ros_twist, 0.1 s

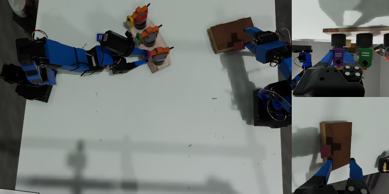R 174 -246 100, 53 22 -82, 76 31 57, 32. L 104 40 61, 30 -86 -42, 94 34 -2, 22. Camera -118 1 722, 16 2 -99, 12 -99 0

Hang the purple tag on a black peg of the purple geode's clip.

right_twist: {linear: {x: 0.000, y: 0.000, z: 0.000}, angular: {x: 0.00, y: 0.00, z: 0.00}}
right_gripper: {position: 0.033}
left_twist: {linear: {x: -0.002, y: 0.002, z: -0.005}, angular: {x: -0.01, y: 0.03, z: 0.02}}
left_gripper: {position: 0.000}
